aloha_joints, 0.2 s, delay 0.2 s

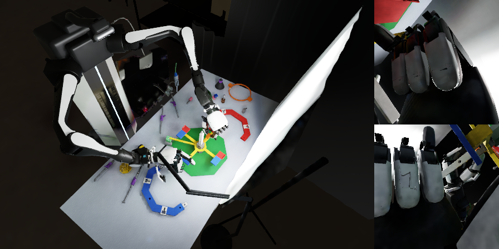R joints -47 -83 83 8 65 -90, 543 -37 76, 36 62 -70, -54 -48 -69, 95, tips 35 127 69, 35 6 77, 23 74 8, 39 72 -5, 53 72 -17. L joints 29 -64 76 -65 -14 111, 522 191 79, -2 -63 -78, 100 -7 3, 15, tips 31 -93 69, 31 -51 72, 20 -74 9, 32 -73 -5, 47 -73 -20. Camera 792 -290 1024, -36 40 -84, 74 67 0
[0.500, -1.125, 1.319, -1.135, -0.242, 1.943, 0.15, 0.031, -0.093, 0.069, 0.031, -0.051, 0.072, 0.020, -0.074, 0.009, 0.032, -0.073, -0.005, 0.047, -0.073, -0.020, -0.813, -1.457, 1.457, 0.145, 1.128, -1.572, 1.00, 0.035, 0.127, 0.069, 0.035, 0.006, 0.077, 0.023, 0.074, 0.008, 0.039, 0.072, -0.005, 0.053, 0.072, -0.017]

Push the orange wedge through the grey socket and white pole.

[0.488, -1.136, 1.310, -1.196, -0.251, 2.006, 0.00, 0.031, -0.093, 0.069, 0.031, -0.051, 0.072, 0.020, -0.074, 0.009, 0.032, -0.073, -0.005, 0.047, -0.073, -0.020, -0.813, -1.457, 1.457, 0.145, 1.128, -1.572, 1.00, 0.035, 0.127, 0.069, 0.035, 0.006, 0.077, 0.023, 0.074, 0.008, 0.039, 0.072, -0.005, 0.053, 0.072, -0.017]
